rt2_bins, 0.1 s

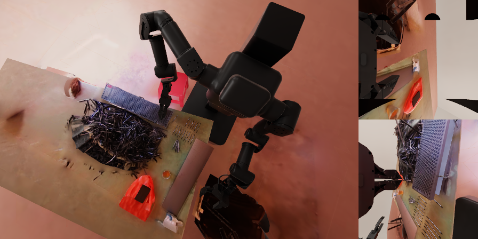R 226 -341 181, 76 12 -64, -24 97 -11, 3. L 599 212 154, 82 -17 -54, -18 -98 3, 108. Camera 341 -132 1186, -16 -8 -98, -47 88 0

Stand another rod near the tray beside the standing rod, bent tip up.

0 128 128 126 128 128 128 253 128 128 128 128 128 128 0
